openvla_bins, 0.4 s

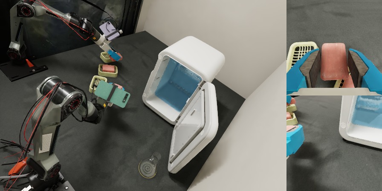R -149 -38 976, 17 -35 92, 92 39 -2, 52. L -182 -268 1184, 39 27 88, 56 69 -46, 55. Camera 786, 27 -67 -69

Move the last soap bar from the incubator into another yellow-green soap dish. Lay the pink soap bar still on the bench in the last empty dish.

99 108 140 132 116 117 66 116 109 145 127 125 125 66
